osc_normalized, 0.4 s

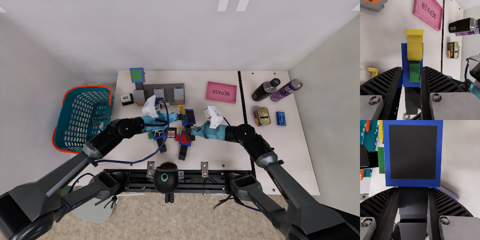R 236 -70 125, 24 70 -67, 22 -71 -67, 36. L 272 -16 169, 34 -68 -65, 1 -69 73, 22. Camera 111 -27 698, 28 1 -96, 1 -100 -1

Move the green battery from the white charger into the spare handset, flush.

[0.000, 0.000, 0.000, 0.000, 0.000, 0.000, 1.00, -0.009, 0.046, 0.048, -0.010, 0.065, -0.073, 0.54]
